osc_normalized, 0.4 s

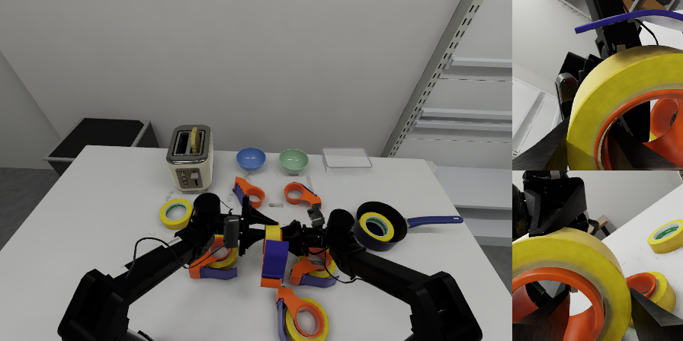R 295 -13 161, 2 100 0, 81 -1 -58, 48. L 288 0 217, -1 -100 -4, -51 4 -86, 27. Camera -65 38 802, 70 2 -72, 4 -100 2

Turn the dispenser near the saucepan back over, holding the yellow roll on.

[0.021, -0.200, -0.010, -0.028, -0.017, -0.015, -0.11, -0.013, 0.124, -0.017, 0.061, -0.014, -0.013, 1.00]
